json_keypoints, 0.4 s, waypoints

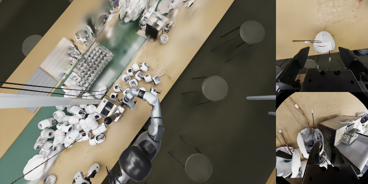R 285 -115 65, 9 55 -83, 5 83 55, 18. L 143 437 117, 3 -1 -100, -17 -99 0, 81. Camera 202 -209 997, 5 -7 -100, -79 -61 0
{"right": {"points": [275.3, -180.5, 164.3, 284.6, -130.5, 53.9, 286.4, -98.8, 75.1]}, "left": {"points": [138.9, 437.9, 237.2, 134.2, 387.3, 117.4, 151.3, 486.5, 117.1]}}

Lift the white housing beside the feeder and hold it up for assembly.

{"right": {"points": [272.6, -180.9, 163.2, 283.6, -124.1, 57.6, 284.5, -107.4, 68.6]}, "left": {"points": [211.9, 416.2, 275.5, 185.5, 386.9, 151.3, 243.0, 470.2, 161.0]}}
